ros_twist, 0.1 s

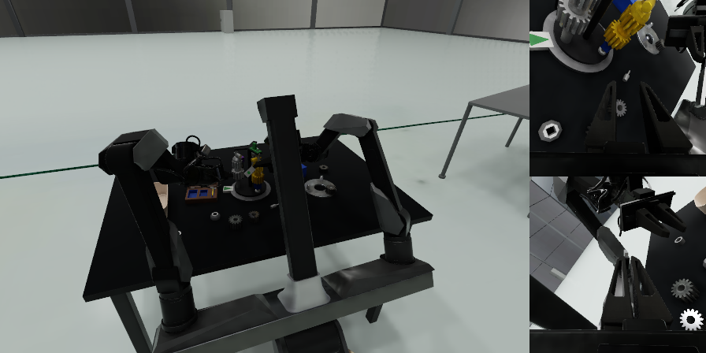R 287 27 214, -26 96 12, 62 26 -74, 3. L 306 131 170, 44 -79 -43, -57 -61 55, 22. Camera -512 246 680, 81 -25 -53, -29 -96 0

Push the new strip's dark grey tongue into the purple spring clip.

right_twist: {linear: {x: 0.004, y: -0.001, z: -0.004}, angular: {x: -0.01, y: 0.02, z: 0.01}}
right_gripper: {position: 0.000}
left_twist: {linear: {x: -0.082, y: -0.035, z: 0.073}, angular: {x: -0.45, y: 0.15, z: -0.35}}
left_gripper: {position: 0.023}
